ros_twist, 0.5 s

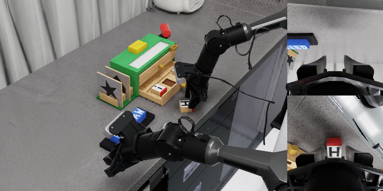R 270 -58 42, 18 19 -97, -71 71 0, 47. L 256 325 117, 74 6 -67, -8 100 0, 40. Camera -188 752 806, 49 -60 -63, -78 -63 0

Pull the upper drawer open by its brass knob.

right_twist: {linear: {x: 0.078, y: -0.041, z: 0.110}, angular: {x: 0.04, y: -0.06, z: -0.51}}
right_gripper: {position: 0.047}
left_twist: {linear: {x: 0.000, y: 0.000, z: 0.000}, angular: {x: 0.00, y: 0.00, z: 0.00}}
left_gripper: {position: 0.041}
